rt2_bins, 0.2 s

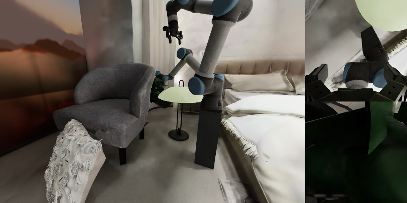R 719 -486 408, 5 -64 -77, -38 -73 57, 14. L 302 222 869, -21 14 -97, -54 -84 0, 85. Camera -26 1219 664, 45 -86 -24, -88 -47 0

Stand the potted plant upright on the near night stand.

0 119 113 145 128 128 117 255 128 128 128 128 128 128 1
